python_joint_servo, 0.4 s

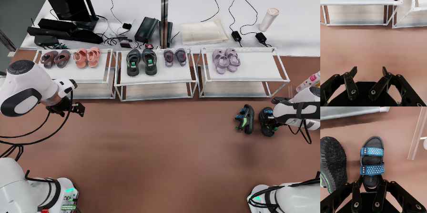R joints -5 4 -10 -153 1 155 -11, 390 -631 53, -2 0 -100, -7 -100 0, 58. L joints -49 -40 32 -155 22 117 -35, 335 438 253, 0 0 -100, 4 -100 0, 83. Camera 6 6 1012, 46 2 -89, 3 -100 0
right.servo_j([-0.091, 0.066, -0.172, -2.676, 0.019, 2.705, -0.191])
right.gripper.move(0.058)
left.servo_j([-0.862, -0.707, 0.557, -2.704, 0.376, 2.036, -0.616])
left.gripper.move(0.083)

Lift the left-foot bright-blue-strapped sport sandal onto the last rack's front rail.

right.servo_j([-0.082, -0.165, -0.173, -2.594, -0.043, 2.399, -0.130])
right.gripper.move(0.019)
left.gripper.move(0.084)
